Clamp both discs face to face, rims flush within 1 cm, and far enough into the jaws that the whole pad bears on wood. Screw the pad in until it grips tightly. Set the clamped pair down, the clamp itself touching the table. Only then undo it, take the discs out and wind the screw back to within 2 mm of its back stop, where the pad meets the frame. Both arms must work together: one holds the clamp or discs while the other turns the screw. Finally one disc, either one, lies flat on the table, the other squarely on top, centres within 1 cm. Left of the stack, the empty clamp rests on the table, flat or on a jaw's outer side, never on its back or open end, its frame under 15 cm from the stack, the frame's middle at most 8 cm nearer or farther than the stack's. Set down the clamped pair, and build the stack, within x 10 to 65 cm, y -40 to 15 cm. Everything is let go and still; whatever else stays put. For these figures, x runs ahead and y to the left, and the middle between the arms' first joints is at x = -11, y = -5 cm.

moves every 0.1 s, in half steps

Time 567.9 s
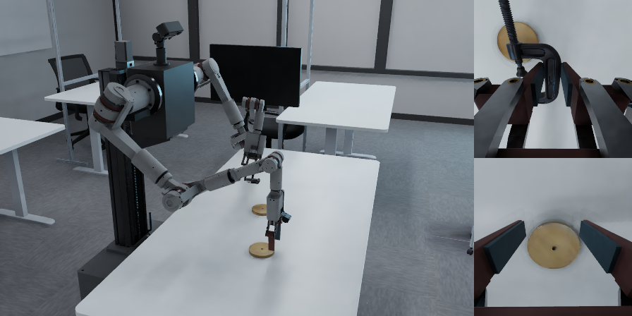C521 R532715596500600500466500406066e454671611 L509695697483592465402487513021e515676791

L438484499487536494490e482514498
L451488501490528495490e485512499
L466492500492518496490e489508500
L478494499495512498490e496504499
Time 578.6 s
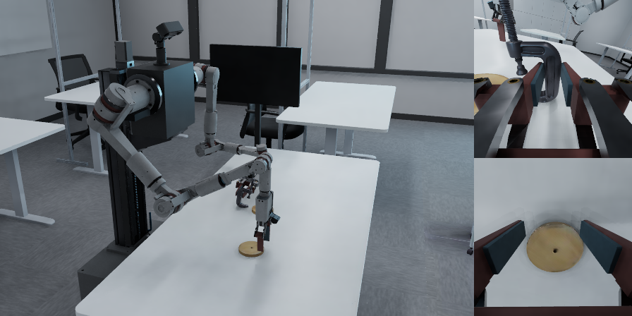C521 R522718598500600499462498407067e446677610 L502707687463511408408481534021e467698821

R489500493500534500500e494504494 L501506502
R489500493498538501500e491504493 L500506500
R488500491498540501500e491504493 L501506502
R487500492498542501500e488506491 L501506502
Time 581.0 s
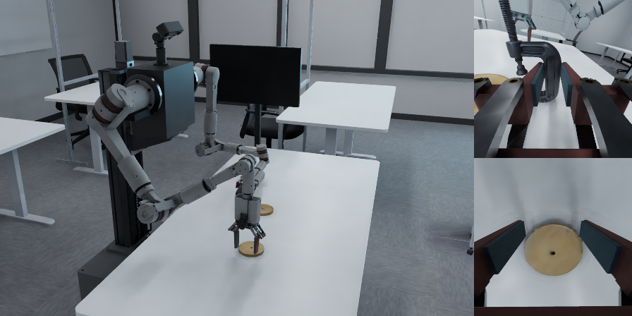C521 R507718591497600494412500548067e435682602 L502707687463511408408481534021e467698821

L501506502
L501506502
L501506502
L501506502
L501506502
L501506502
L501506502
L500506500
L500506500
L501506502
L501506502
L501506502
L501506502
R497510497500500500512 L501506502
R494518496500500500512 L501506502
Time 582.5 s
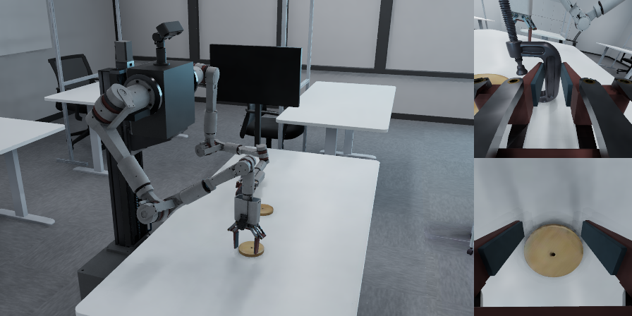C521 R507719591497600494412501548073e434682602 L502707687463511408408481534021e467698821

R494518496500500500509 L501506502
R497510499 L501506502
R498508501 L501506502
R501512502 L501506502
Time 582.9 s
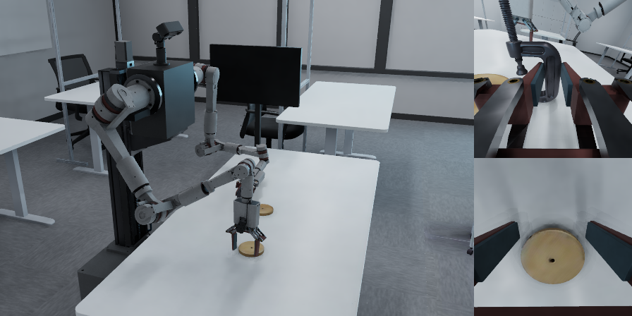C521 R506722590497600494413501549078e432683602 L502707687463511408408481534021e467698821

R501514502 L501506502
R499512503 L501506502
R499510503 L501506502
R500510500 L501506502
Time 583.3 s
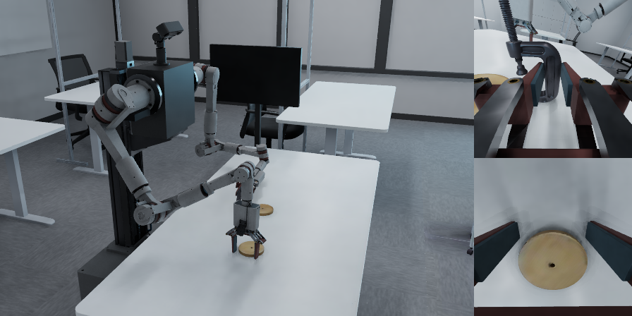C521 R506724590497600494413501549078e432684602 L502707687463511408408481534021e467698821

R500506500 L501506502
R501502504 L501506502
R502502506 L501506502
R502502506 L501506502
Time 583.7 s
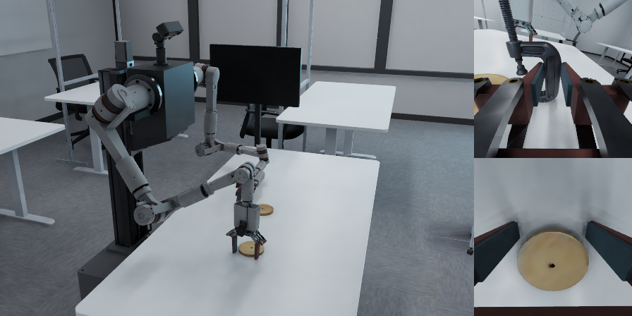C521 R507725591497600494413501549078e432684603 L502707687463511408408481534021e467698821

R504502505 L501506502
R504502505 L501506502
R502500506 L500506500
L501506502
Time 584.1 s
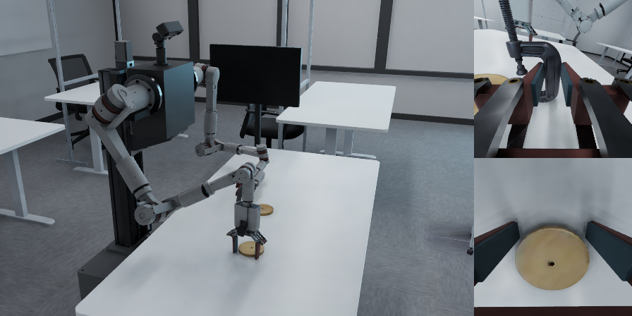C521 R507725592497600494413500549078e432684603 L502707687463511408408481534021e467698821

R501500504 L501506502
R501500504 L501506502
R501500504 L501506502
R503500503 L501506502
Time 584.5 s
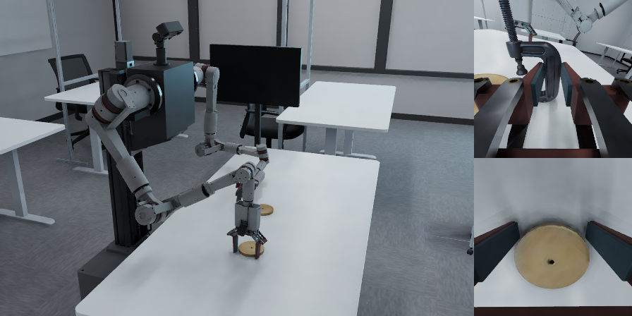C521 R507725593497600494413500549078e432684604 L502707687463511408408481534021e467698821

R504500505 L501506502
R502500506 L501506502
R501500504 L501506502
R501500504 L501506502
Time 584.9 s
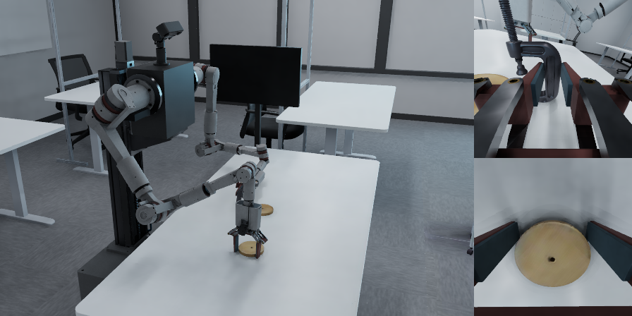C521 R508725593497600494413500549078e433684604 L502707687463511408408481534021e467698821

R502500506 L501506502
L501506502
L501506502
L501506502
L501506502
L501506502
L501506502
L501506502
L500506500
L501506502
L501506502
L501506502
L501506502
L501506502
L501506502
R502502499 L501506502
R503504501 L501506502
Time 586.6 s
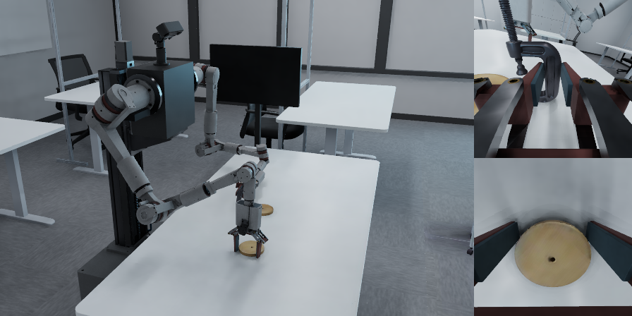C521 R508725594497600494413500549078e433684605 L502707687463511408408481534021e467698821

L501506502
R501504502 L501506502
R501504502 L501506502
R501504502 L501506502
L501506502
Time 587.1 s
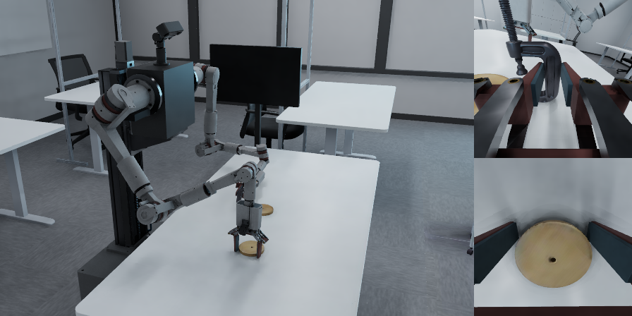C521 R508726594497600493412501548080e433684605 L502707687463511408408481534021e467698821

L501506502
L500506500
L501506502
L501506502
L501506502
L501506502
L501506502
L501506502
L501506502
L501506502
L501506502
L501506502
R503502503 L501506502
R505502507 L501506502
R505500507 L501506502
R505500507 L501506502
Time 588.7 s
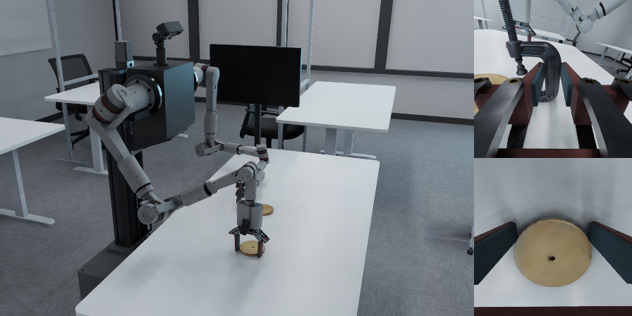C521 R509726595497600493413501548080e434684605 L502707687463511408408481534021e467698821

R502502506 L501506502
L501506502
R501502502500502500486 L501506502
R501502502500502500486 L501506502
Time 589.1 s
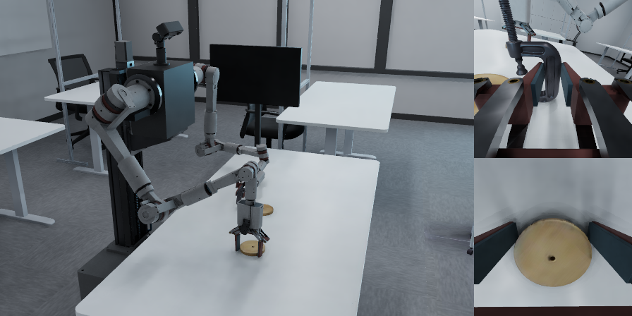C521 R509726595497600493412501548080e434684606 L502707687463511408408481534021e467698821

R500500500500502500488 L501506502
R500502500500502500488 L500506500
R501502502500502500488 L501506502
R501498502 L499506503
R500496500 L501506502
R500492500 L501506502
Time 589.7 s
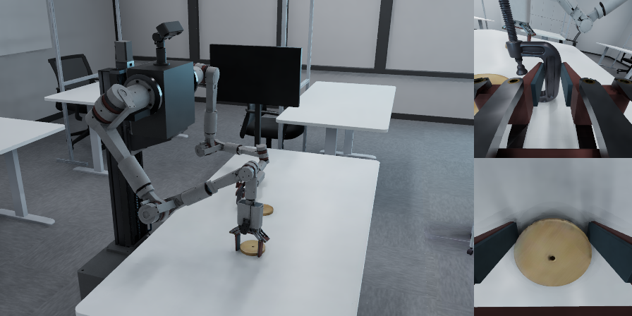C521 R509726596497600493413500549079e434684606 L502707687463511408408482534021e467698821

R500490500 L501506502
R500482500 L501506502
R500474500 L501506502
R502472499 L501506502
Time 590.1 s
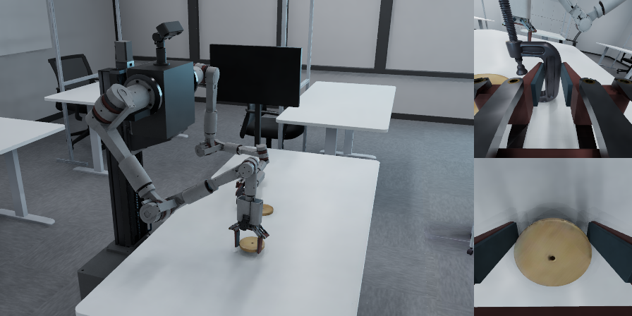C521 R509722596496600493413500549079e435683605 L502707687463511408408482534021e467698821

R502474499 L501506502
R502478499 L501506502
R502488499 L500506500
L501506502
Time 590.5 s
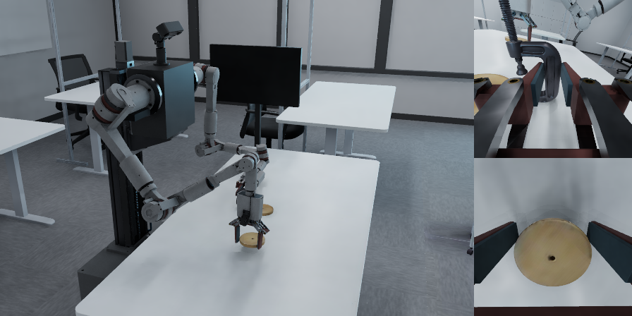C521 R509718596496600493413500549079e437682605 L502707687463511408408481534021e467698821

L501506502
L501506502
L501506502
L501506502
L501506502
L501506502
L501506502
L501506502
L501506502
L501506502
L501506502
R505500507500494500490e505498502 L501506502
R517502530503482501490e514496510 L501506502
R531502557504466501490e524492519 L501506502
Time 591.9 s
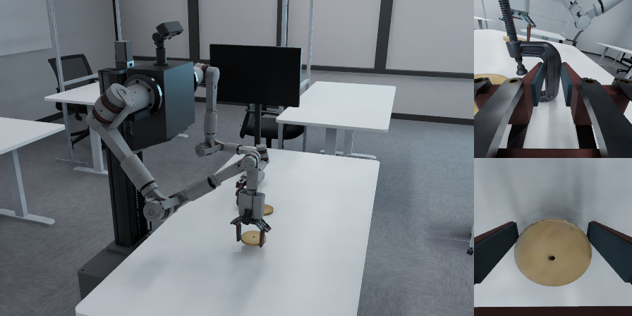C521 R511718598497600494410500544079e438681605 L502707687463511408408481534021e467698821

R545500584506450500490e534490528 L501506502
R553500604506438500490e541484538 L501506502
R555498623506430500490e546482545 L501506502
R553494634506422500490e549476548 L501506502
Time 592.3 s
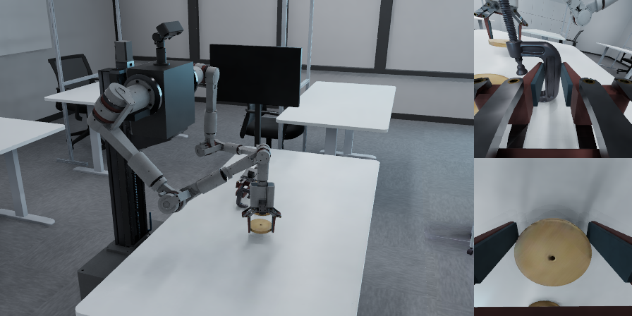C521 R523718624499600499400498491079e448678614 L502707687463511408408481534021e467698821

R549492640504418499490e551474552 L501506502
R542492640502418499490e549472553 L501506502
R535490636502420499490e547468553 L501506502
R527488628502424499490e540470551 L501506502
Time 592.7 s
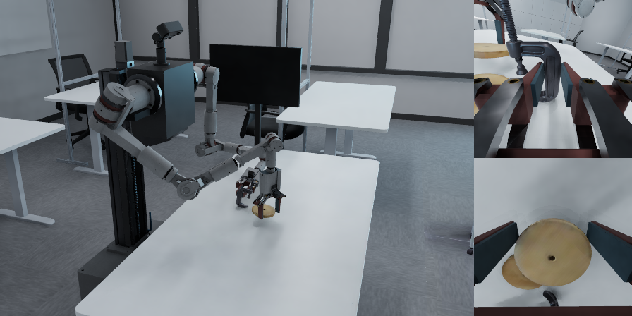C521 R531716654499600500425500434079e458672625 L502707687463511408408481534021e467698821

R518490615499430498490e535472549 L501506502
R512492598499440498490e528474543 L501506502
R507494578498450501490e523478534 L501506502
R505496556497464499490e518482525 L501506502
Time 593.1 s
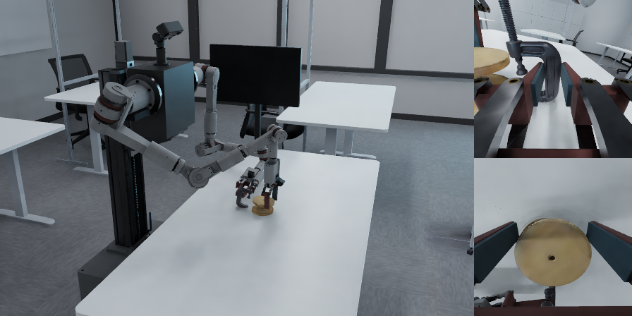C521 R534715673500600500460499409079e463666633 L502707687463511408408481534021e467698821

R503498533499480498490e507492514 L501506502
R500498513500492500490e502496506 L501506502
L501504502
L500506500
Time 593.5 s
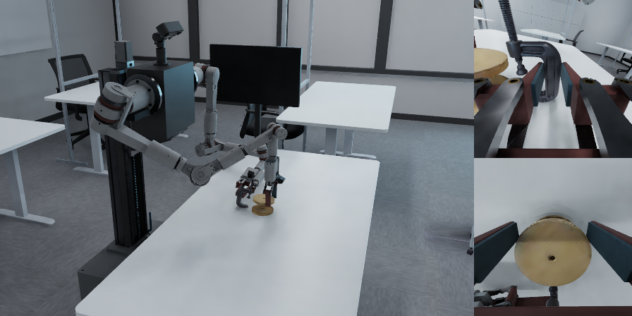C521 R534714676500600499465499406079e464666635 L502707687463511408408481534021e467698821

L500506500
L501506502
L501506502
L501506502
L501506502
L501506502
L501506502
L501506502
L501506502
L501506502
L501506502
R497512499499502496490 L501506502
R496524499498500494490 L501506502
R496524499498500494490 L500506500
R497524499 L500504500
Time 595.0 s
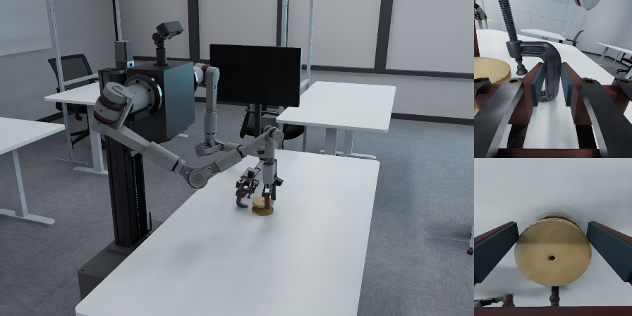C521 R534718677504600498466500406079e462668635 L502707687463511408408481534021e467698821

R496526501499500496490 L501504502
R497522499 L501506502
R497514499 L501506502
R498510501 L501506502
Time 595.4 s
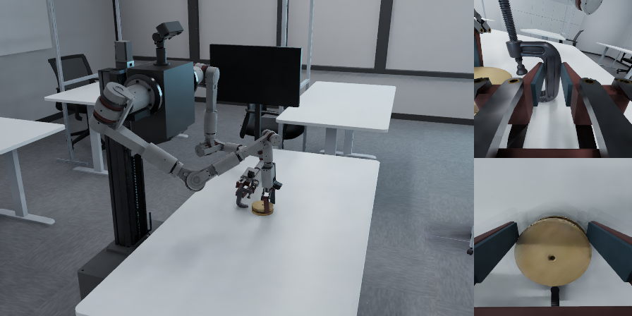C521 R534722677506600498466500406079e460671635 L502707687463511408408481534021e467698821

R500506500 L501506502
L501506502
R500500500500500500514 L501506502
L501506502
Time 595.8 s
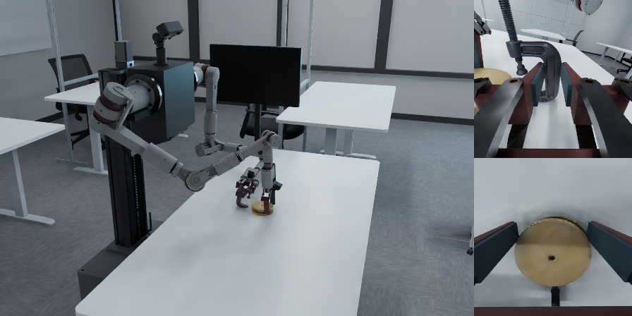C521 R534722677506600498466500406079e460671635 L502707687463511408408481534021e467698821

L501506502
L501506502
L501506502
R504500499 L501506502
R509500497 L501506502
R509490497501500504500 L501506502
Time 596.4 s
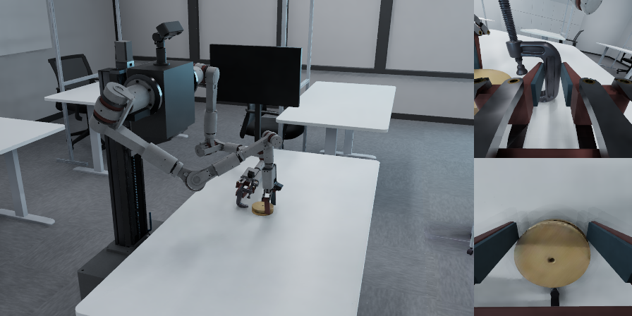C521 R535723676505600498465499406079e460670635 L502707687463511408408481534021e467698821

R508478497503500509500 L501506502
R508478497503500509500 L501506502
R506476498 L501506502
R502472499 L501506502
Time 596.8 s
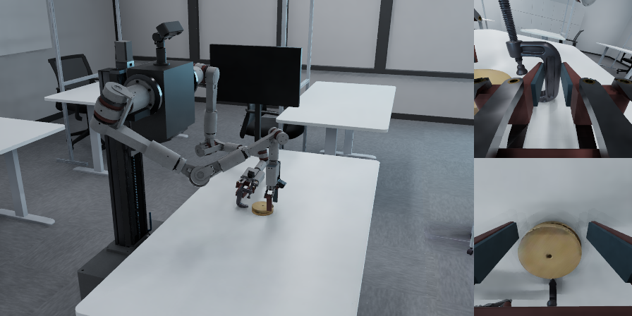C521 R536718675500600499465499406079e464666635 L502707687463511408408481534021e467698821

R500472500 L501506502
R501474502 L501506502
R503486501 L499506503
L501506502
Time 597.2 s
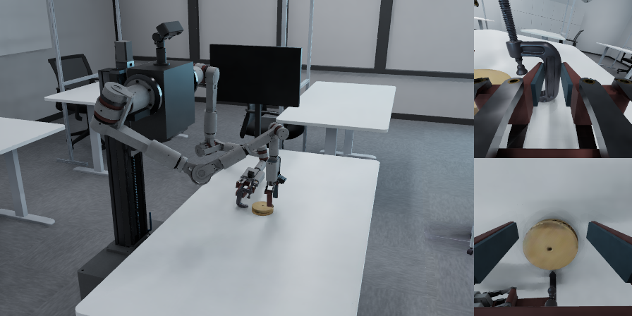C521 R536714675500600499466499406079e465664635 L502707687463511408408482534021e467698821

L501506502
L501506502
L501506502
L501506502
L501506502
L501506502
L500506500
L501506502
L501506502
L501506502
L501506502
R502512499499500496500 L501506502
R506524498498500494500 L501506502
R504522499499500496500 L498506501
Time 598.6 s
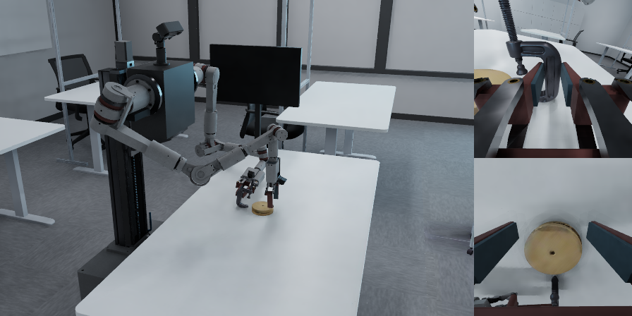C521 R537716676503600499466500406079e464666635 L502707687463511408408482534021e467698821

R502522499499500496500 L501506502
R502526499 L501506502
R499524498497500499500 L501506502
R500520500 L501506502
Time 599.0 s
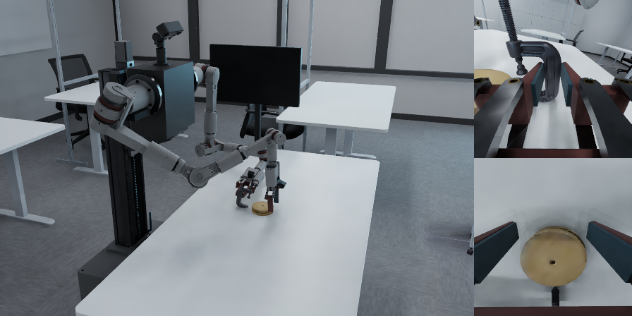C521 R537721676505600498466500406079e462668635 L502707687463511408408482534021e467698821

R500520500 L501506502
R499520498 L501506502
R498516501 L501506502
R492510503 L501506502
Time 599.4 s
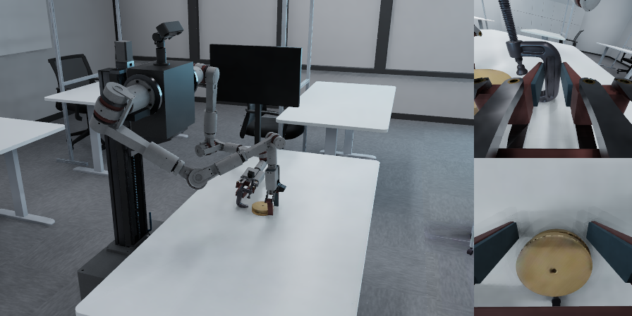C521 R537724676505600498466499406079e461669635 L502707687463511408408482534021e467698821

R489504504 L501506502
R491502503 L501506502
R492504501 L501506502
R490504502 L498506501
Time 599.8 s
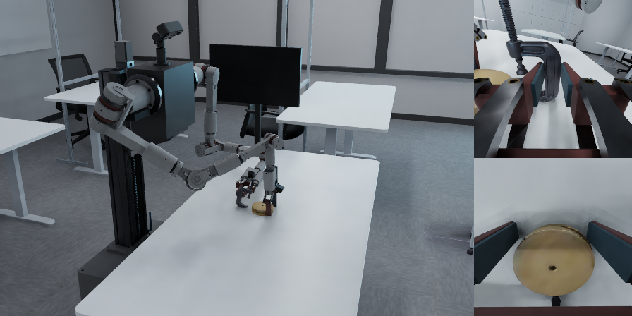C521 R535725677505600498466499406079e460670635 L502707687463511408408482534021e467698821

R491502503 L498506501
R492502503 L501506502
R492504503 L501506502
R492504503 L501506502
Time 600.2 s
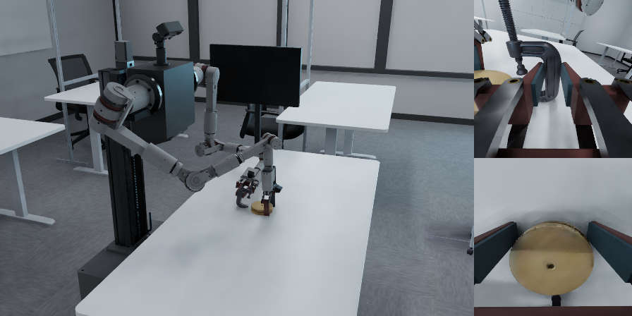C521 R533725677505600498466499406079e459671635 L502707687463511408408482534021e467698821

R494502502e500502487 L501506502
R494502500e500500487 L501506502
R496500499 L501506502
L501506502
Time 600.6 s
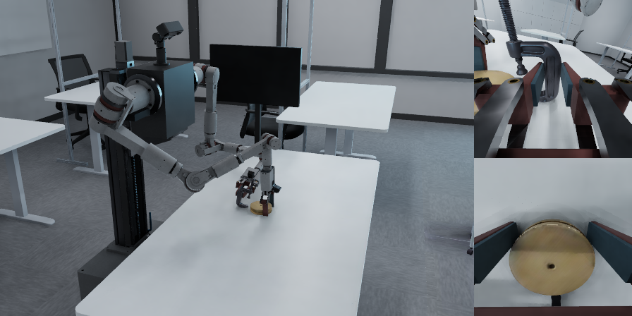C521 R532726677505600498466499406079e459671634 L502707687463511408408482534021e467698821

L501506502
R500502500500500500487 L501506502
R499502498500500500487 L501506502
R497500499500500500489 L501506502
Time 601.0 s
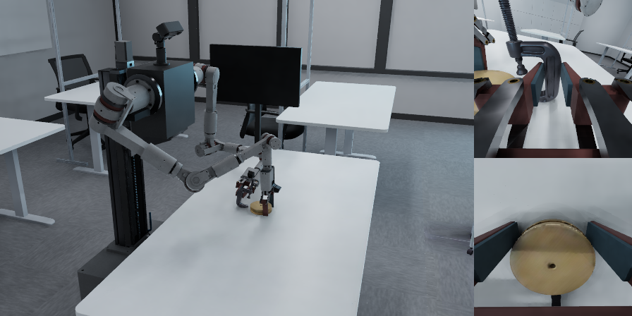C521 R532726678505600498466499406078e459671634 L502707687463511408408482534021e467698821

R500500500500500500490 L498506501
R500500500500500500490 L501506502
R500496500 L501506502
R500496500 L501506502
R500492500503502508490 L501506502
R500486500505502515490 L501506502
R503490497506500517490 L501506502
